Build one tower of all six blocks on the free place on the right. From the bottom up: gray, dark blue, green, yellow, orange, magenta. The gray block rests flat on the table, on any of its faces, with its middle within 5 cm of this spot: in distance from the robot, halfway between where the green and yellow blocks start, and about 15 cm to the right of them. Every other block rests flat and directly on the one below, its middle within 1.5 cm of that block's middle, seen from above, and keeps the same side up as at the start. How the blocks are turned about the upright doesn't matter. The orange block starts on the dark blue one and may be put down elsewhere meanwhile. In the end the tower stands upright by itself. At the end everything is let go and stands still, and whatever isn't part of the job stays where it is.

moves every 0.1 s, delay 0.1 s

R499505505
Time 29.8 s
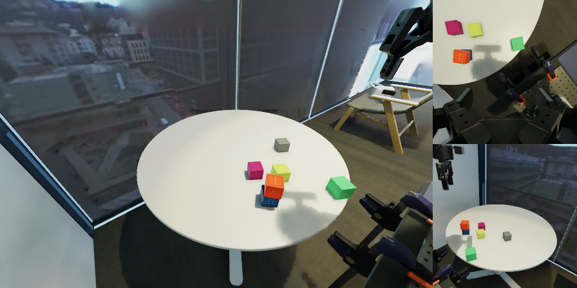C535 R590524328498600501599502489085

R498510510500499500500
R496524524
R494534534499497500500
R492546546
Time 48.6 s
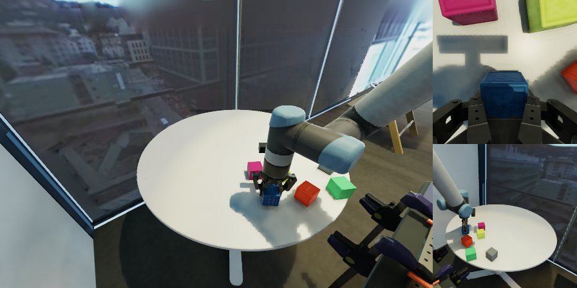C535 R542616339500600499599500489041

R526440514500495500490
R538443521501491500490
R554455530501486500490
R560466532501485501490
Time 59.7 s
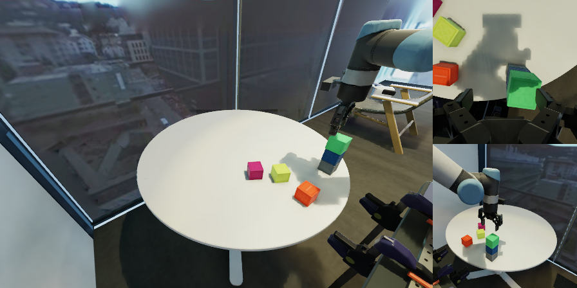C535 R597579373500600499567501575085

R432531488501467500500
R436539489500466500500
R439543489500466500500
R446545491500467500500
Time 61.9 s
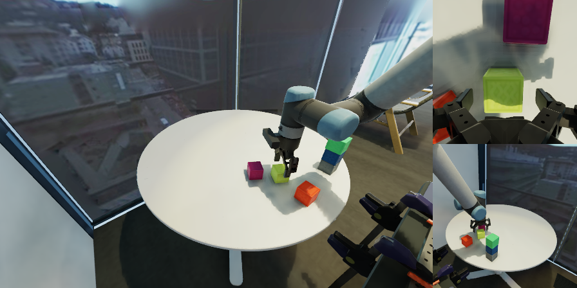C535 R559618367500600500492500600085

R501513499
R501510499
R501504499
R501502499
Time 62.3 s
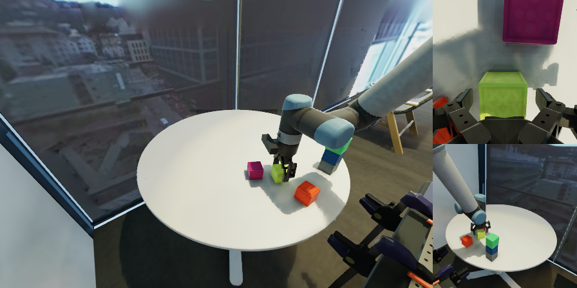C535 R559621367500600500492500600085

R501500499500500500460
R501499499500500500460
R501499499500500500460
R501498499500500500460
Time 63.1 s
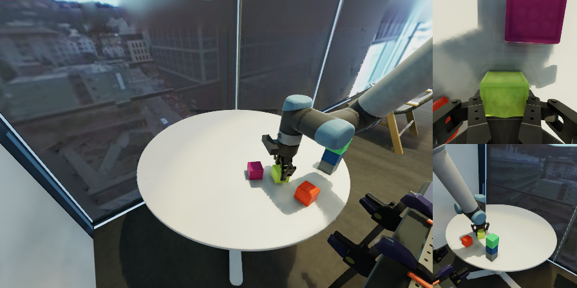C535 R559621366500600500492501600042

R503462501500502500460
R506447502
R517432505501510500490
R525430507501516500490
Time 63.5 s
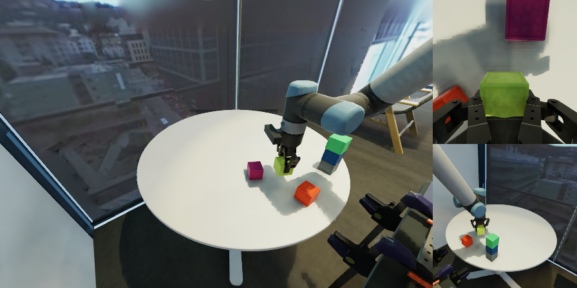C535 R561605366500600499495501600042

R538432510501525500490
R543435511500528501490
R552442512501531501490
R555446512501532500490
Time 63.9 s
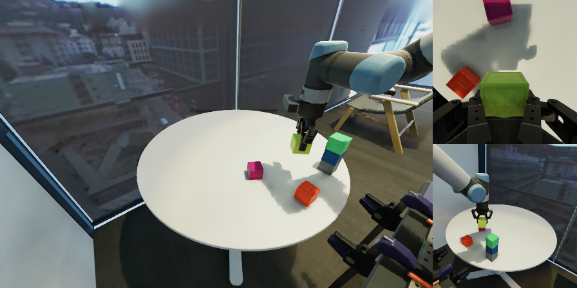C535 R576582369500600499528501596042

R563458513501533500490
R568466514500533500490
R568486514500531500490
R564500513500529500490
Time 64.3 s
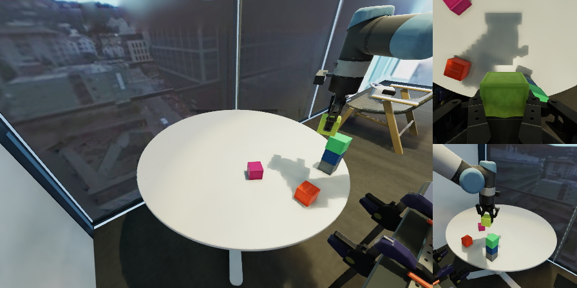C535 R599570374500600500563500577042

R546511509500525500490
R532512506500522500490
R512508502500513500490
R506504501500506500490
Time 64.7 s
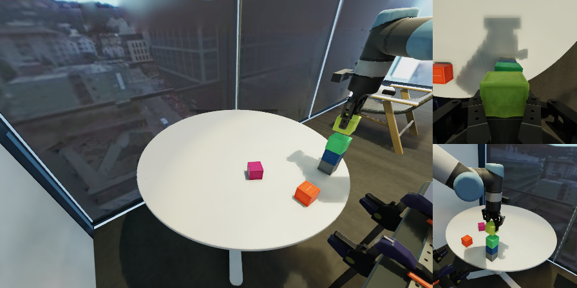C535 R612573376500600500582500557042

hold
hold
R501507501
R500514501
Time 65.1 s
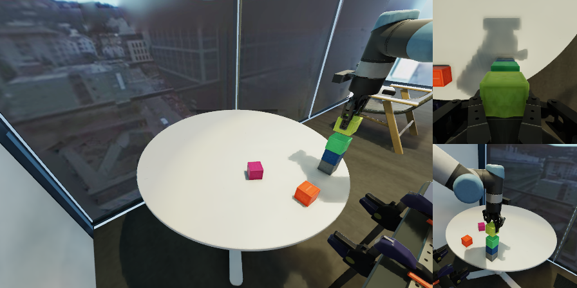C535 R612574376500600500582500557042

R500517501
R500516501
R500511501
R500508500
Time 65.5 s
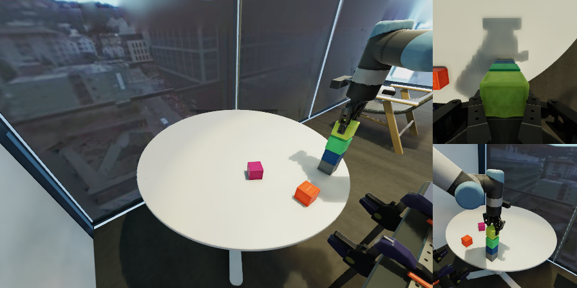C535 R612579377500600500582500557042

R500503500
R500502499
R500501500500500500540
R500501500500500500540
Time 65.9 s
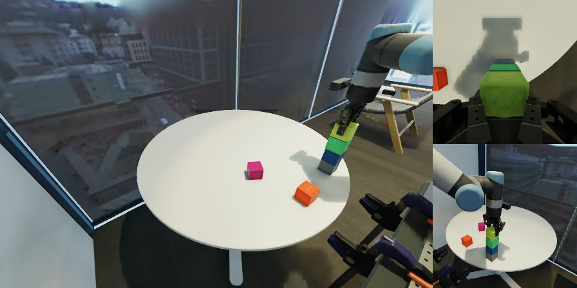C535 R612580376500600500582500557042

R500500500500500500540
R500500500500500500536
R500492500500500500523
R500485500500500500510
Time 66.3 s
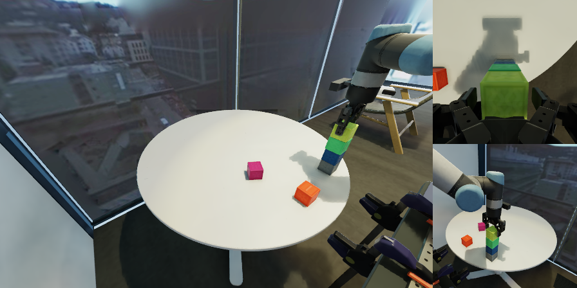C535 R612580376500600500582500557084

R498465498
R495451496
R485449487
R476459479
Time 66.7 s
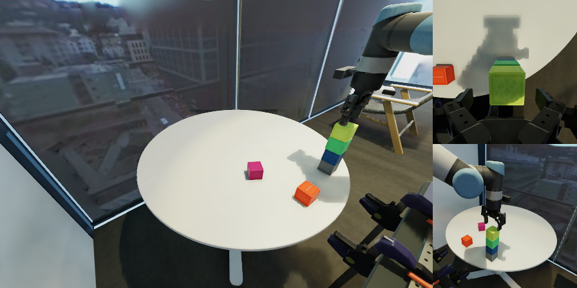C535 R611566375500600499582501557085

R462484466
R455501459
R451524455
R453534457
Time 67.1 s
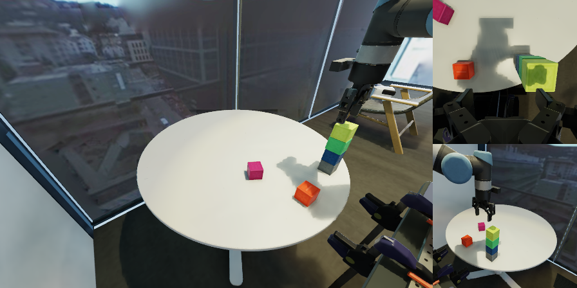C535 R596564361500600499582500557085

R457546461
R460550463
R465557467
R468560469
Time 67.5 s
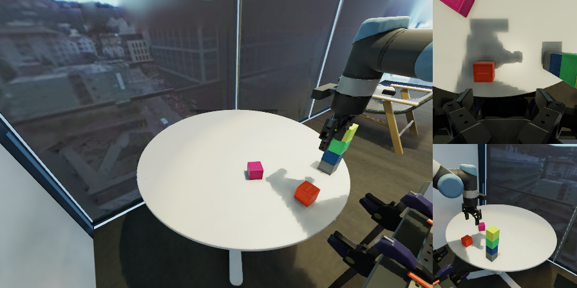C535 R581582348500600500582500557085

R476562477
R482559482
R490545490
R495531494
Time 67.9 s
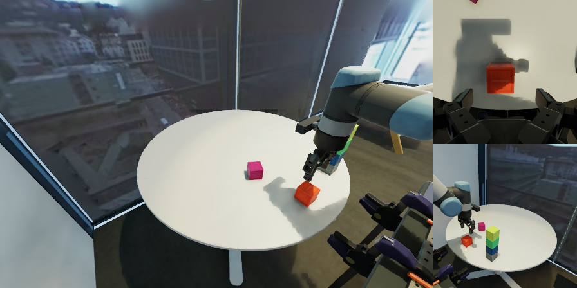C535 R574603341500600500582500557085

R499514498
R499507498
hold
hold
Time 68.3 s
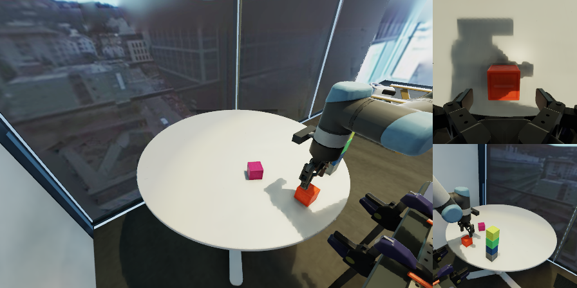C535 R574606341500600500582500557085

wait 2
R500509500
R500519500
R500530499
R500534499
R500529499
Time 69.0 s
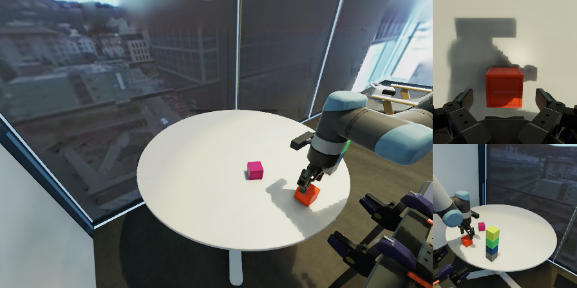C535 R574615341500600500582500557085

R501523500
R501513500
R500509499
R500503499
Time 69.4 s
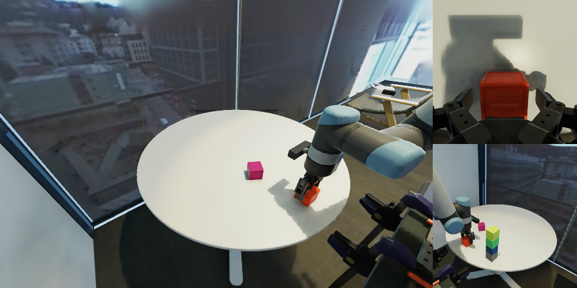C535 R574621341500600500582500557085

hold
R501499500500500500460
R501498500500500500460
R501498500500500500460
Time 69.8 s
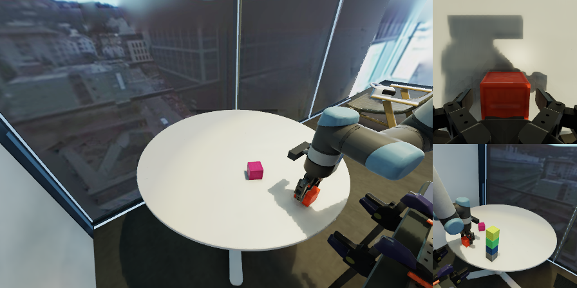C535 R574621341500600500582500557069

R500499500500500500460
R500499501500500500460
R500499501500500500460
R500493501500500500460
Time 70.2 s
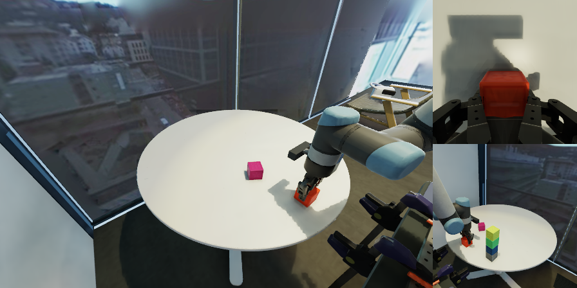C535 R574621341500600500582500557043

R500486501500500500460
R504468505500500500460
R509456509
R515442517
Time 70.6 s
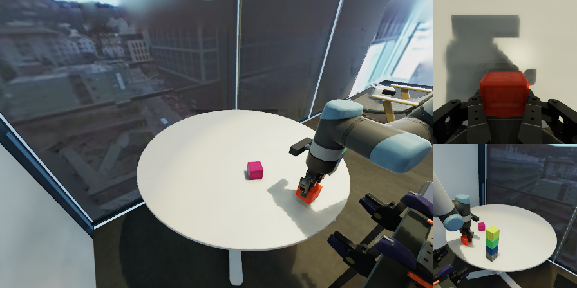C535 R575612341500600499582500557043

R519437520
R522434524
R524435524
R526438526
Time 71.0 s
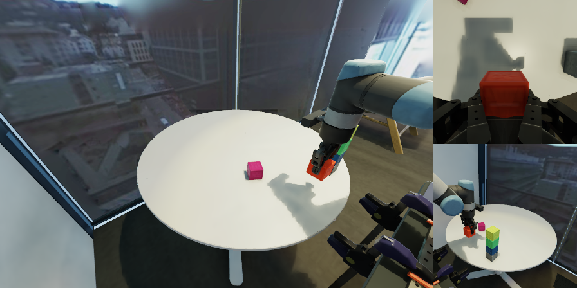C535 R583590348500600499582501557043

R528439528
R531442530
R533443532
R537450535
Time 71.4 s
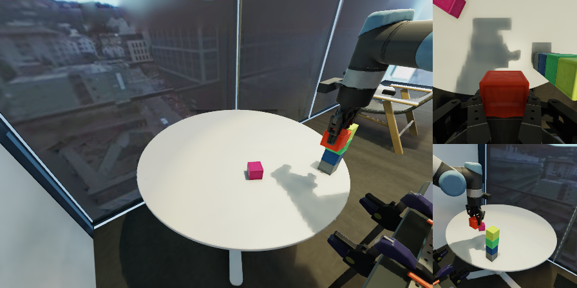C535 R593569358500600499582501557043

R541455539
R542474539
R540489538
R529504527
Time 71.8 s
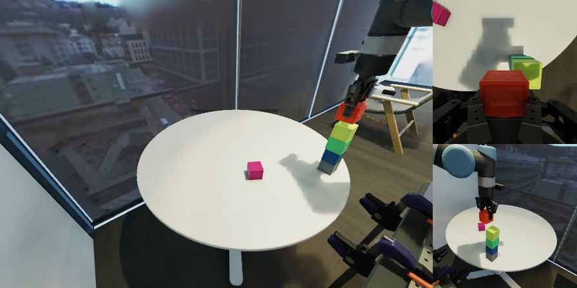C535 R608558372500600499582500557043

R519507519
R508506508
R504503504
hold
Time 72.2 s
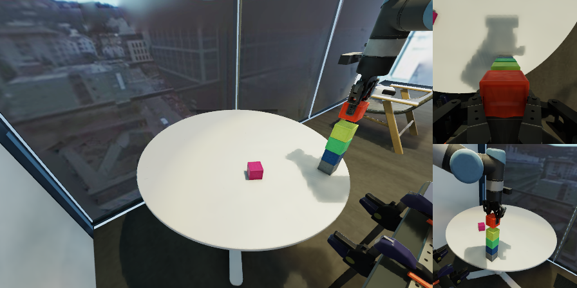C535 R612560376500600499582501557043

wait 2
R501507501
R501514500
R501517499
R501514499
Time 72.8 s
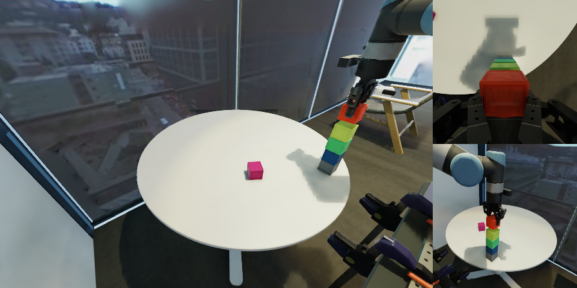C535 R612564376500600500582500557043

R500510500
R500507500
R500504500
R500503499
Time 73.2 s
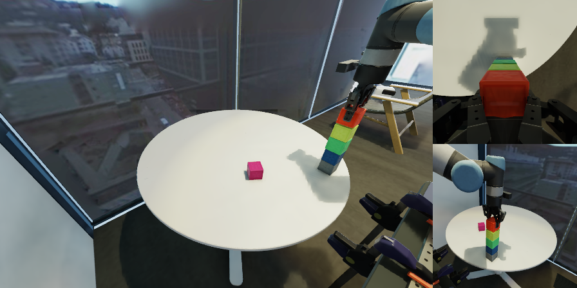C535 R613566376500600500582500557043

R500502499500500500540
R500502499500500500540
R500501500500500500540
R500500500500500500536
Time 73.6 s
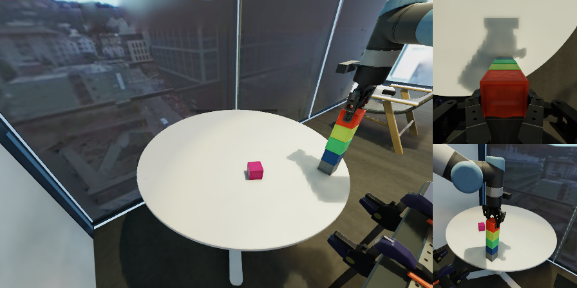C535 R613566376500600500582500557063

R500493500500500500522
R500485500500500500509
R495470500
R491460500
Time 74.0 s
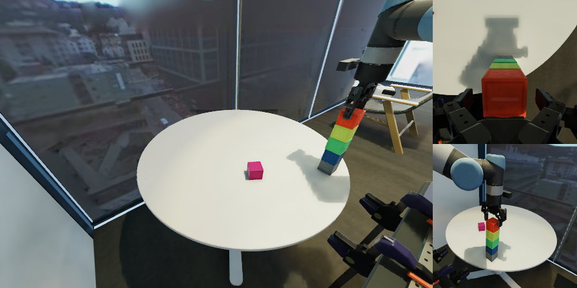C535 R612562376500600499582501557085

R471462499501502500500
R455471497501504500500
R436489496501507500500
R432500496500509500500
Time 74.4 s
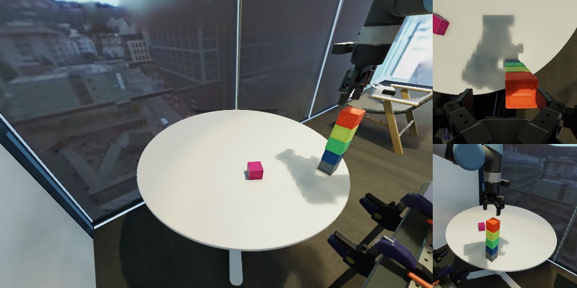C535 R599552375500600500585500553085

R429515496500510500500
R431521496500511500500
R433529496500511500500
R435532496500512500500
